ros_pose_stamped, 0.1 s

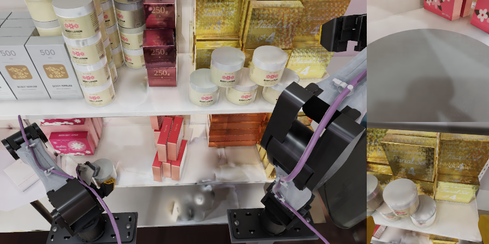R 247 -347 287, 89 16 -42, 17 -99 -1, 92. L 318 304 -365, 74 -60 -30, -63 -77 0, 92. Camera -245 8 567, 67 -2 -75, -4 -100 0
right_pose: {position: {x: 0.2472, y: -0.3465, z: 0.2871}, orientation: {x: -0.840, y: -0.071, z: -0.535, w: 0.049}}
right_gripper: {position: 0.0925}
left_pose: {position: {x: 0.3184, y: 0.3039, z: -0.3648}, orientation: {x: 0.759, y: -0.271, z: 0.557, w: 0.199}}
left_gripper: {position: 0.0921}

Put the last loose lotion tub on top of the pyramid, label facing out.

right_pose: {position: {x: 0.2473, y: -0.3462, z: 0.2869}, orientation: {x: -0.841, y: -0.071, z: -0.535, w: 0.049}}
right_gripper: {position: 0.0930}
left_pose: {position: {x: 0.3203, y: 0.3057, z: -0.3627}, orientation: {x: 0.758, y: -0.273, z: 0.559, w: 0.199}}
left_gripper: {position: 0.0910}
